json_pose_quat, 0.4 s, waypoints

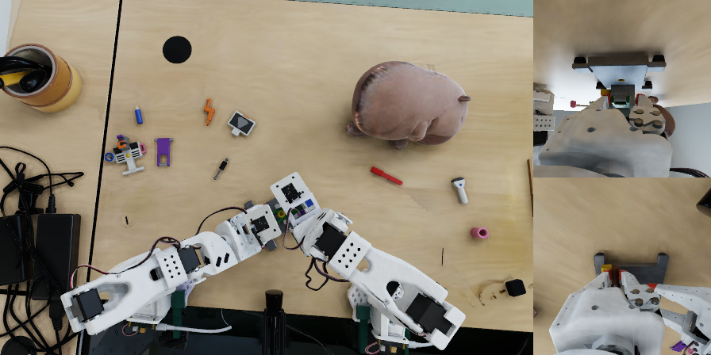R 93 -45 52, 8 7 -99, -56 83 2, 10. L 104 15 46, 39 -72 -58, 88 48 -1, 29. Camera 101 17 669, 12 1 -99, 7 -100 0
{"right": {"position": [0.093, -0.045, 0.052], "rotation": [0.048, -0.289, 0.956, 0.024], "gripper": 0.010}, "left": {"position": [0.104, 0.015, 0.046], "rotation": [0.393, 0.449, 0.766, -0.239], "gripper": 0.029}}

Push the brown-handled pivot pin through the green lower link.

{"right": {"position": [0.097, -0.042, 0.052], "gripper": 0.006}, "left": {"position": [0.103, 0.012, 0.048], "gripper": 0.028}}
